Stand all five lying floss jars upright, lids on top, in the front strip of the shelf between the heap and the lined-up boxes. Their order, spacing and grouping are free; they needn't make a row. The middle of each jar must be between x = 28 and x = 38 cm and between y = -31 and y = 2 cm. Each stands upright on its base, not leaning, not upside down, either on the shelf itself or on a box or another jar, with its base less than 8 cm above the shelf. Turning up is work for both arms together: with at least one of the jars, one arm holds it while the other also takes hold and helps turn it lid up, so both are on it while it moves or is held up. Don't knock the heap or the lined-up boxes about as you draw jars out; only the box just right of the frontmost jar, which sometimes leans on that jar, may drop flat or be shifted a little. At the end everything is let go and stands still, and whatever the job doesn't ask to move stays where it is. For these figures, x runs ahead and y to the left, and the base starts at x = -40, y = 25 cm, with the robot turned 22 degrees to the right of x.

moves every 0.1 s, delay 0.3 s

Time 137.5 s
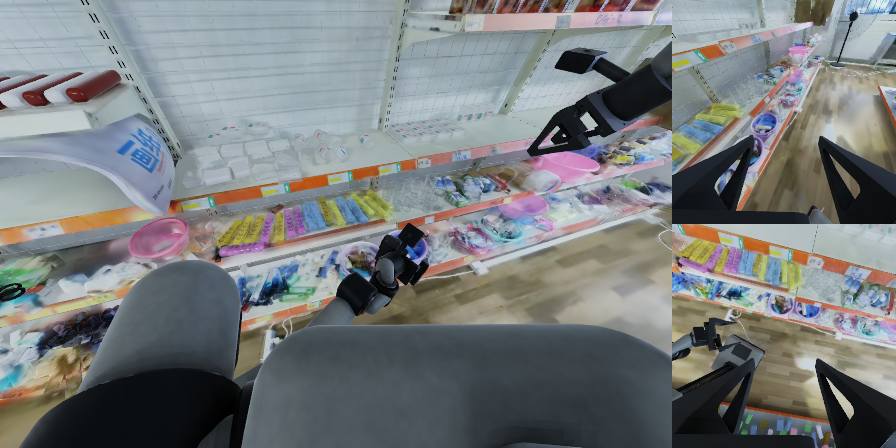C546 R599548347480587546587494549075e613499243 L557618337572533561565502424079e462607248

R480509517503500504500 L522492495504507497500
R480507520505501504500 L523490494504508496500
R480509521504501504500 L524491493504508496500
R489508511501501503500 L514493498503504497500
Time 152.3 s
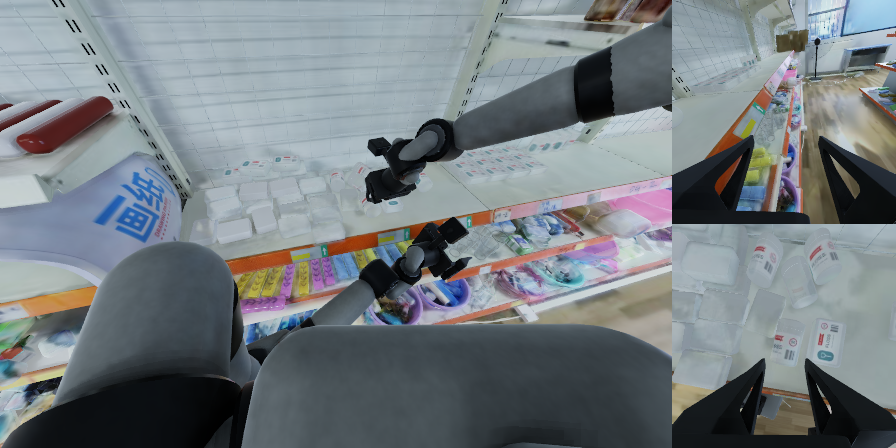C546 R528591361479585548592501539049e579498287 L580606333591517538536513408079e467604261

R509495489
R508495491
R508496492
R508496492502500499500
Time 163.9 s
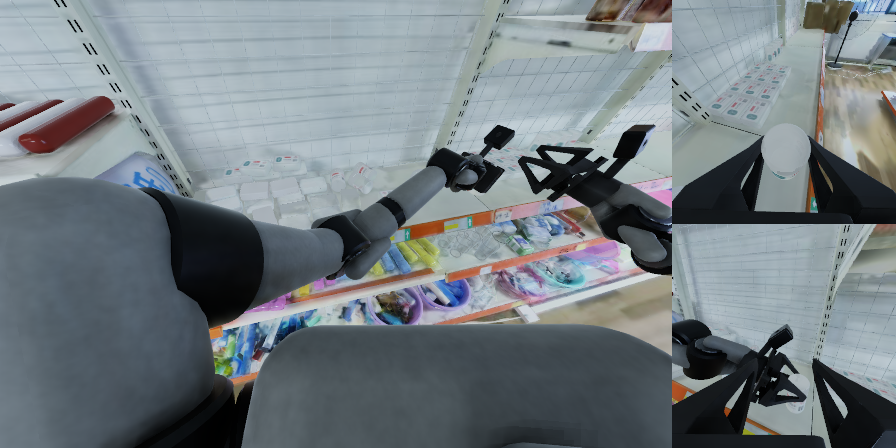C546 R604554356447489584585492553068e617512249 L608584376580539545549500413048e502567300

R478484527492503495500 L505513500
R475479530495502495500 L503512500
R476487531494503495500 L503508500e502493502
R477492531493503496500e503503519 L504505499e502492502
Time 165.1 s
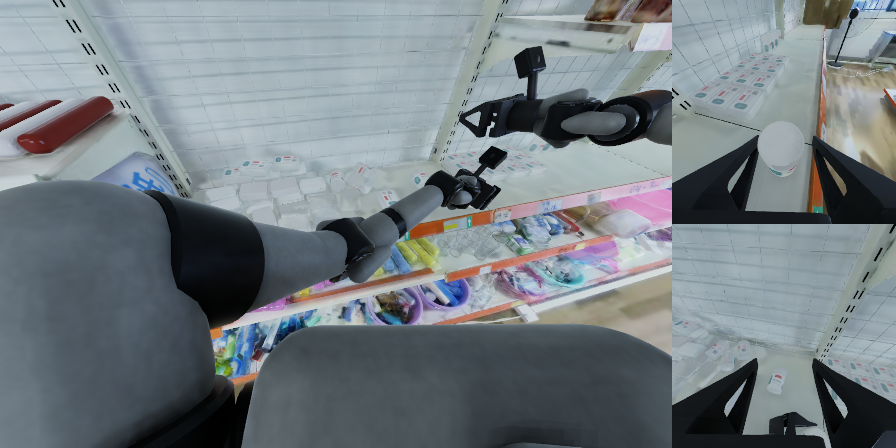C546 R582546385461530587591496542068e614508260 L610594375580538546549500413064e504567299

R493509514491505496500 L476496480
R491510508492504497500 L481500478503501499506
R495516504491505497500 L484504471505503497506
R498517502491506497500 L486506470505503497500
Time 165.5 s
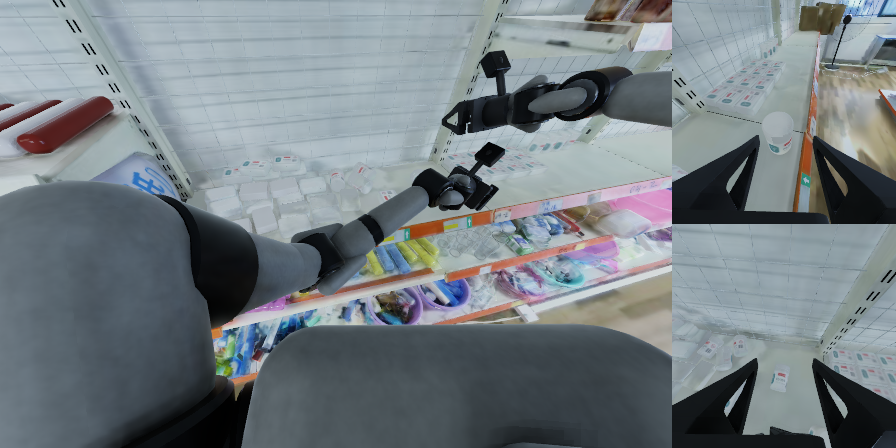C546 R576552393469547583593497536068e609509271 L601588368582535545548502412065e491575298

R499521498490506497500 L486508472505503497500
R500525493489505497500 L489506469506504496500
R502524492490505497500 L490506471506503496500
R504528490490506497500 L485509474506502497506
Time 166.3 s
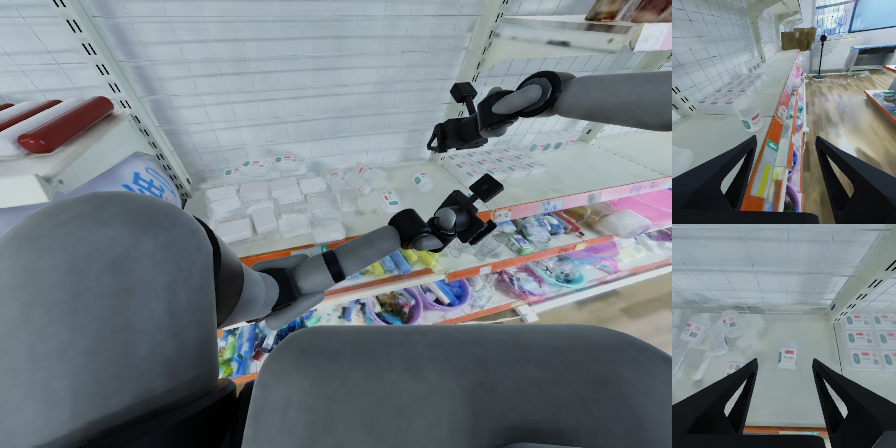C546 R572570389482570569597500525068e604511280 L592590343590521539537511408073e472587289

R504512496495503498500e492494504 L487505495
R504514495495503498500e490493505 L486505495
R501507498497502499500 L488506496
R498499502499501500500 L491504496
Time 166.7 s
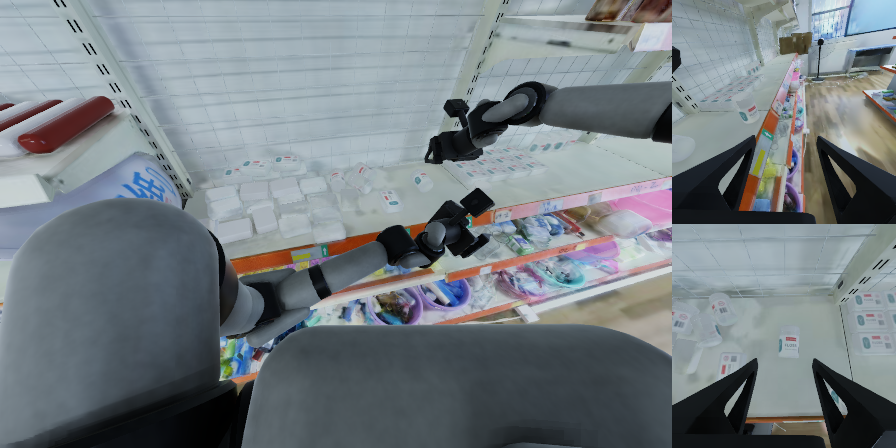C546 R573578386486577562598501521068e603513282 L587592338590518539537513408075e465590285

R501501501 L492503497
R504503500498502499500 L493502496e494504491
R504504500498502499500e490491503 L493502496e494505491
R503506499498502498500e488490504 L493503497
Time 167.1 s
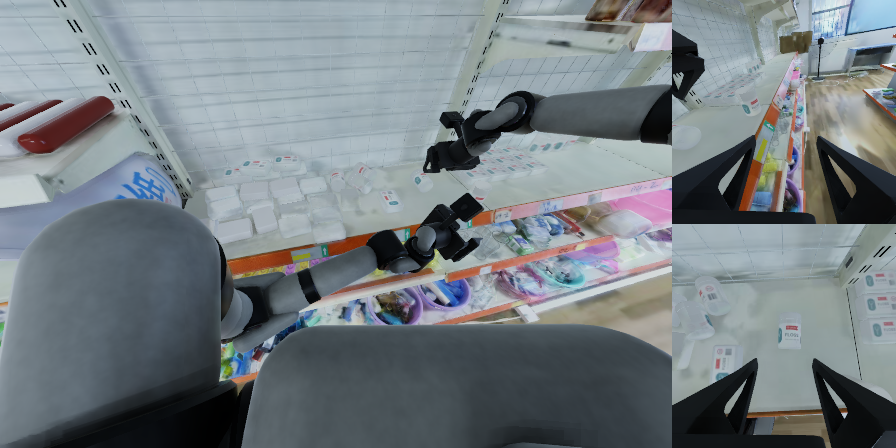C546 R573583384488581557598501519068e600512284 L582594337590518539537513408075e461590283

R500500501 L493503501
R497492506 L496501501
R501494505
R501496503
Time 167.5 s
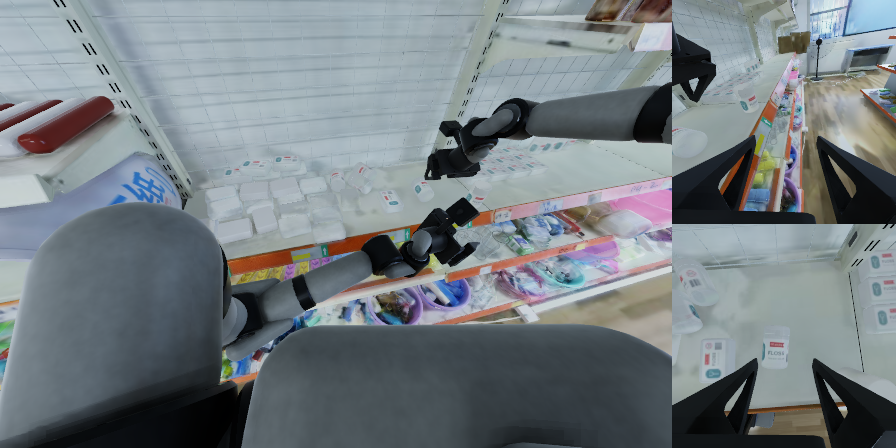C546 R575588381491584553599500516068e598511285 L581595335591518538536513408075e459591281

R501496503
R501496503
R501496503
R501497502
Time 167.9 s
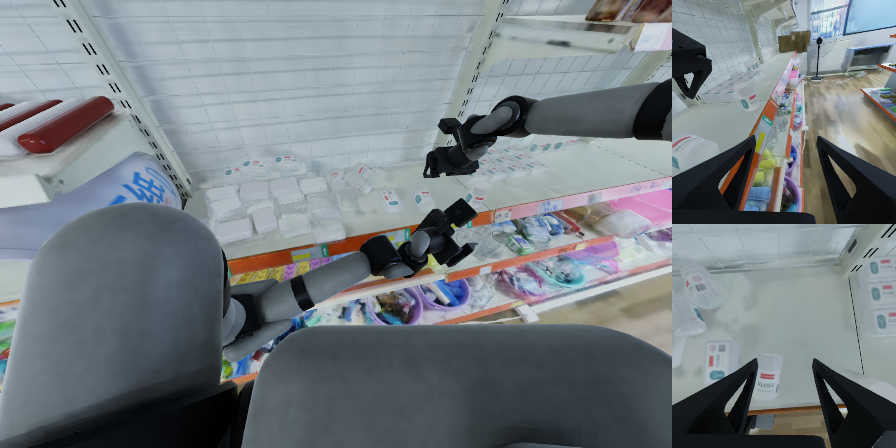C546 R574587382491584554599500517068e598510285 L580596335590519538537513408075e458591280

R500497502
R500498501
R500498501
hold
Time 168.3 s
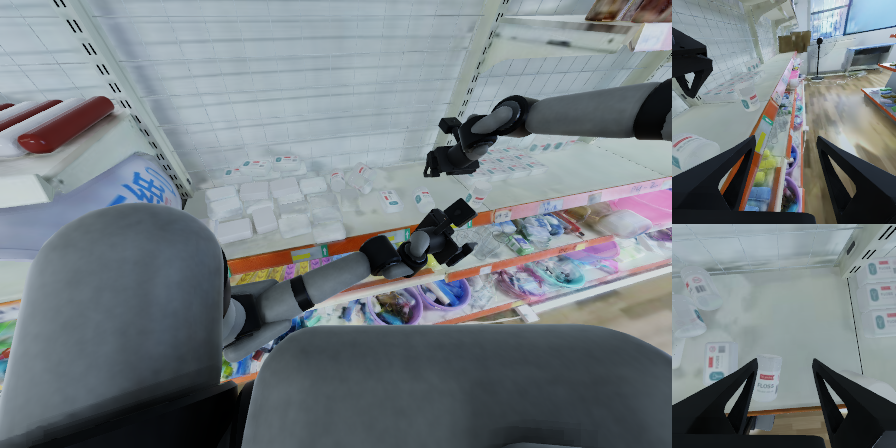C546 R574586383491583555599500516068e598510284 L580596335590518539537513408075e458591280

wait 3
R497493489499501501500 L500506499501501499500
R494487478499502501500 L500513497
R493487468500503501500 L498521496
R496494467500504501500e503479477 L498523497
R498499469499504501500e497478480 L499517496
R498495484 L500511496
R494495490 L500509497
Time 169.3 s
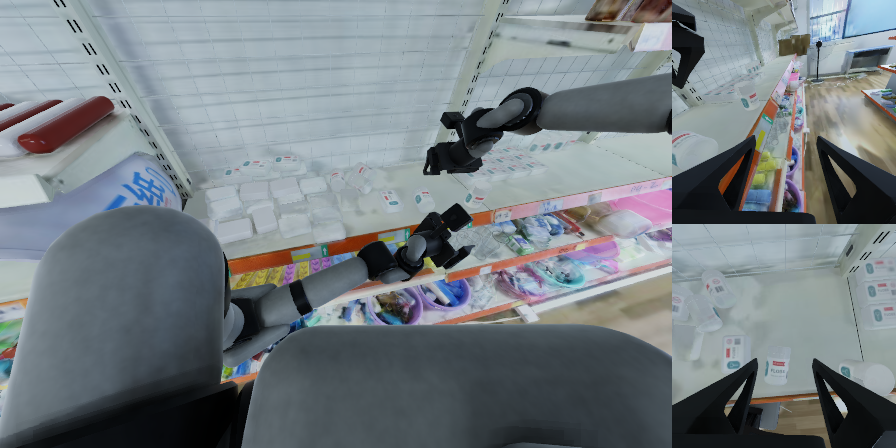C546 R571582375490583555599502514068e600506279 L579599335591516539537514408075e458592279

R497504486499501501500 L500509498
R497510482 L500510498
R500507487 L500509497
R500504489500502500500 L500508497
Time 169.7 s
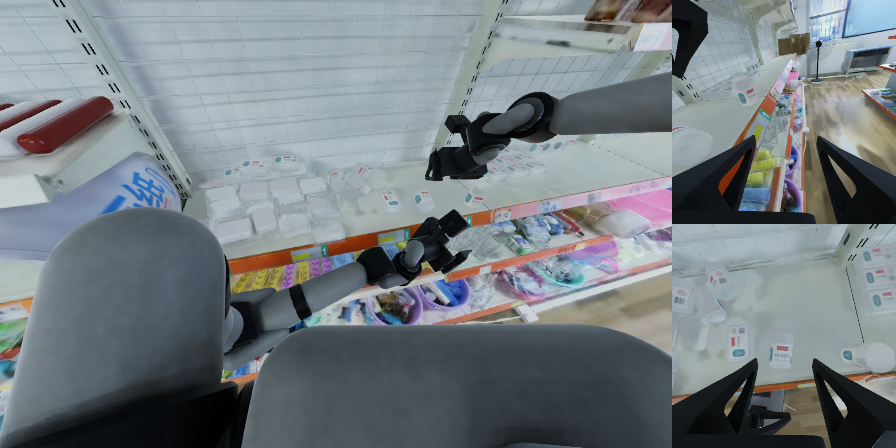C546 R569581369491582556599503512068e599501274 L579601334591516539537514408075e457593277

R499503490 L501508497
R498504490 L500508498
R495504491 L500508498
R497506489498501500500 L500507498
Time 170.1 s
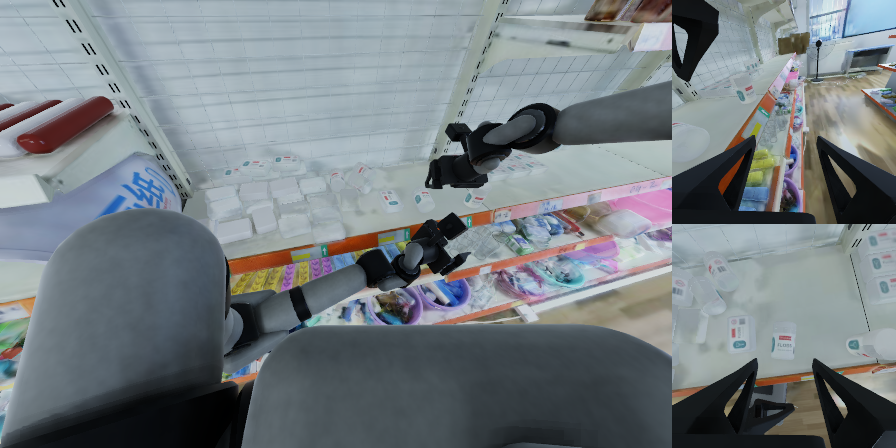C546 R569583365491583556599504510068e599499273 L579603334591516539537514408075e457593277

R499505492 L500507498
R498502495 L501505498
R498501497 L501504498
R499502496 L501504498
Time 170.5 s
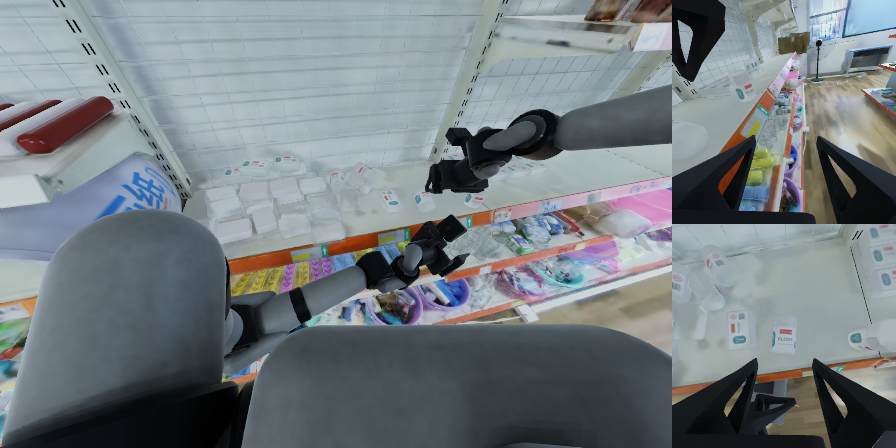C546 R569585362492583556600504509068e598498272 L579604334591516539537514408075e457593277

R499502496 L500502499
R500502496 L500501500
R500502497
R500501498
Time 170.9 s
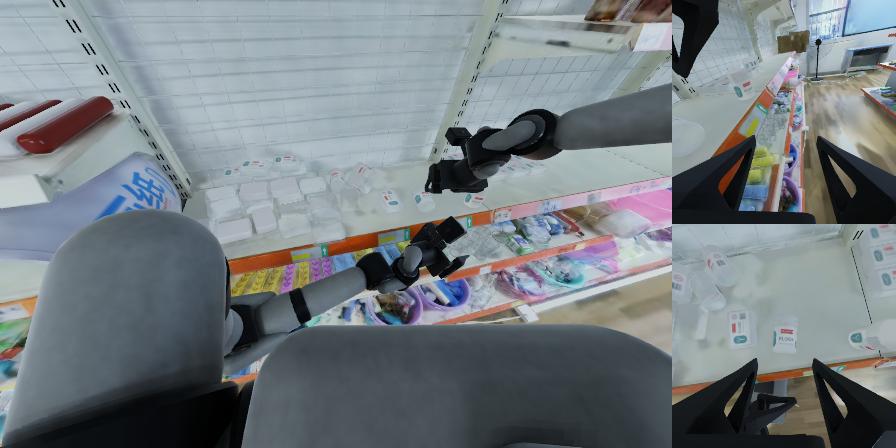C546 R568584362492583556600504509068e597498272 L579605333591516539536514408075e457593276

hold
hold
hold
hold
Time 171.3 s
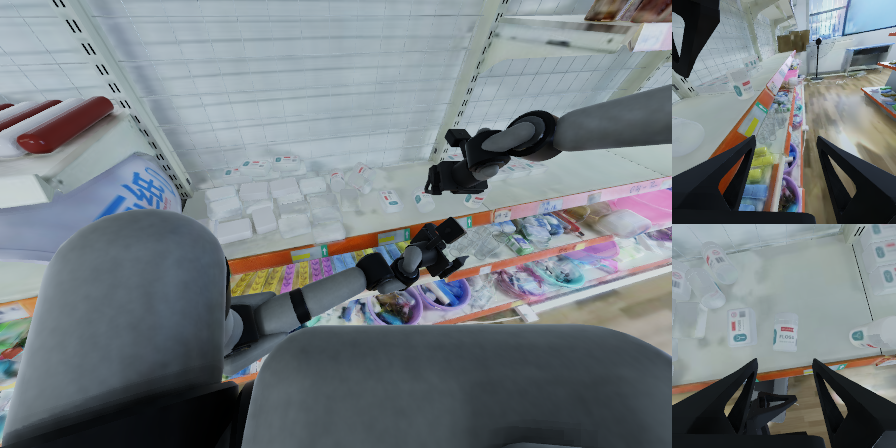C546 R568585361492583555600504509068e597498272 L579606333591517538536514408075e457593276

R499513505498500500500
R498527511495500500500
R498525510495500500500
R496522510497501501500
R495521514499502501500
R497524515499503501500
R498522512
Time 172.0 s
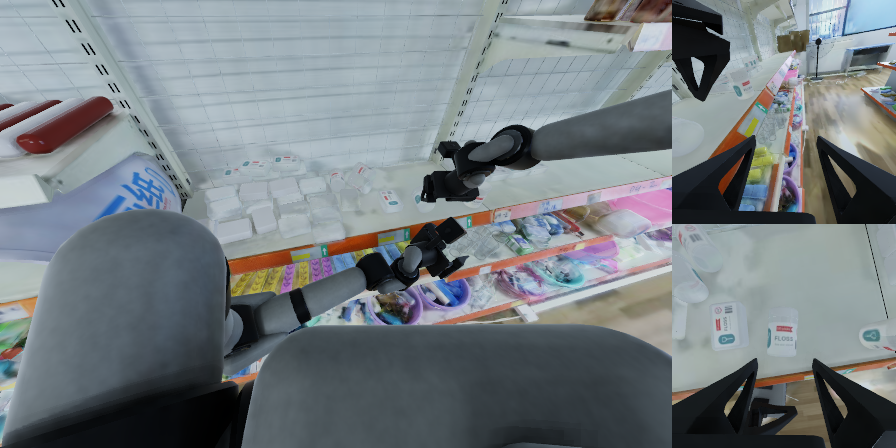C546 R568594364493586551600503508068e596502278 L579606333591517538536514408075e457593276

R499513511500502500500
R499508510
R499504506500501500463
R501502503500501500463
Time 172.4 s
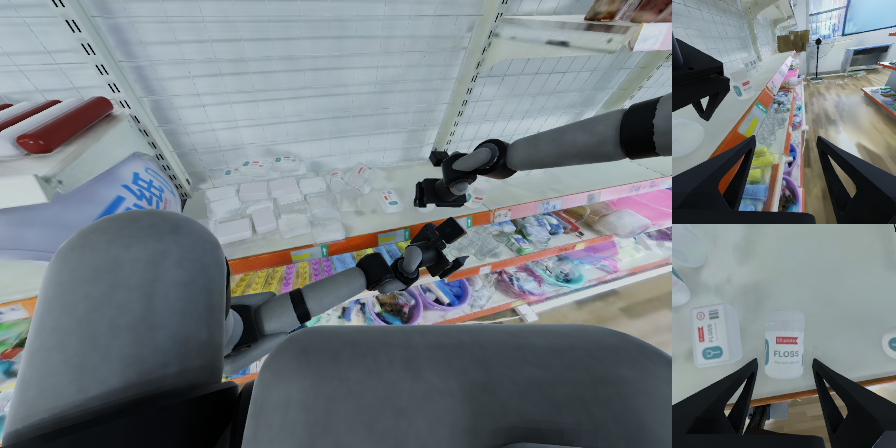C546 R567602368494587549600504505068e593507285 L579606333591517538536514408075e457593276

R501499502501501500477
R501498503501501500484
R502499501500500500484
R501499501500500500484
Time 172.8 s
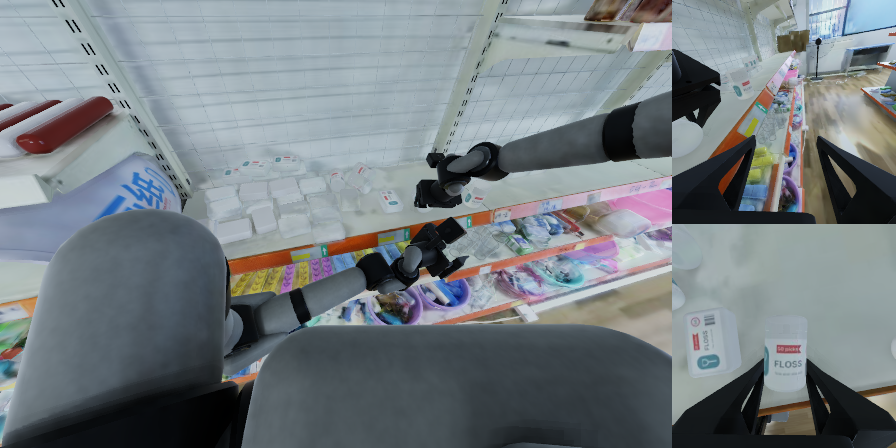C546 R566604369494587549600504504047e592508287 L579606333591517538536514408075e457593276

R502488500502499500490
R501479497504498501490
R500464494507497501490
R500458492508497501490
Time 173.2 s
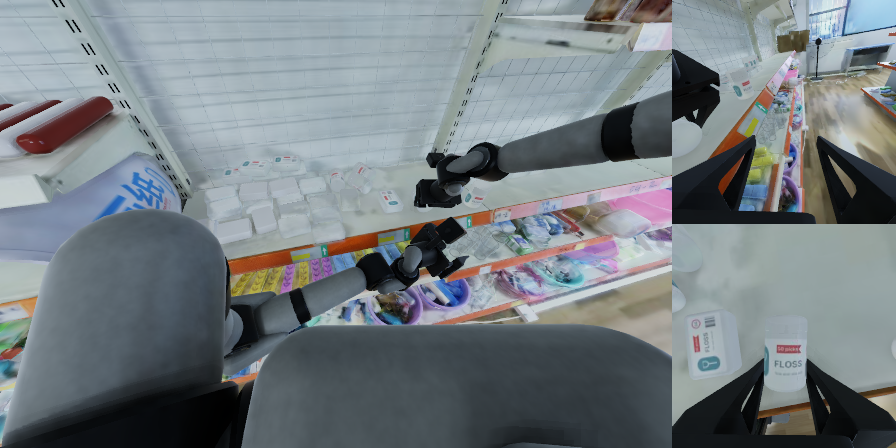C546 R567604370495586550600504504047e592507286 L579606333591517538536514408075e457593276

R500449491509496502490
R501444491510495502490
R501464494507497502490
R501487497503499501490
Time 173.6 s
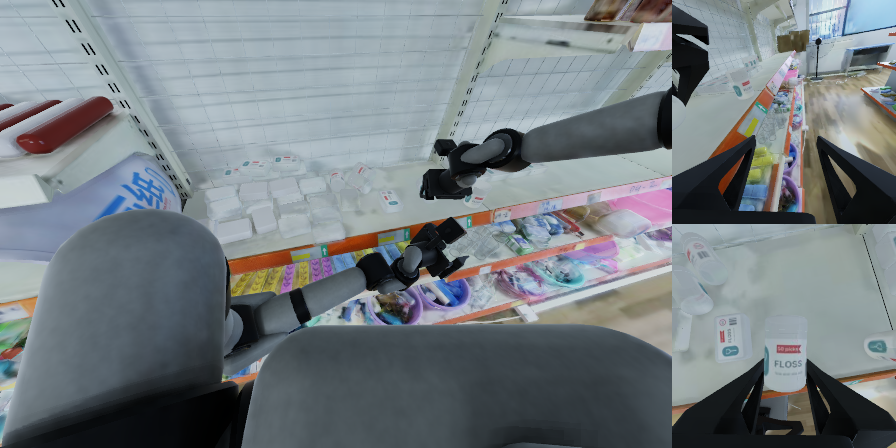C546 R567591367493582556600504508047e595501278 L579606333591517538536514408075e457593276

R498502497
R496502498
R496501499
R497501499
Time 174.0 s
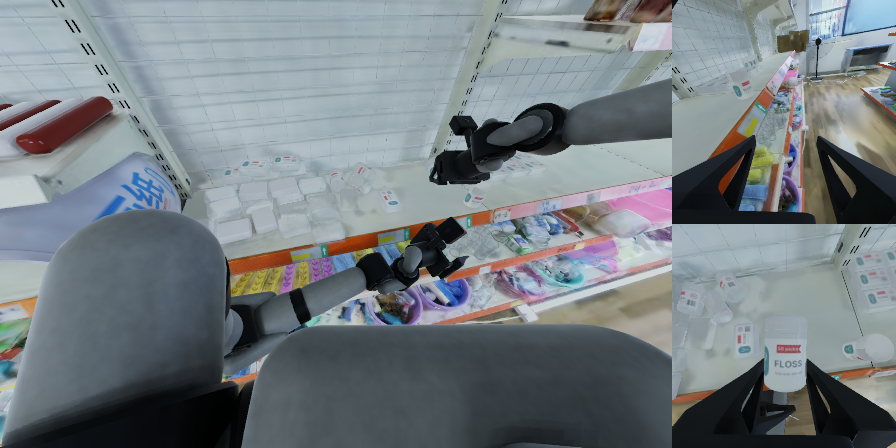C546 R568579365491577563599504510047e597496270 L579606333591517538536514408075e457593276

R497500499
hold
hold
hold
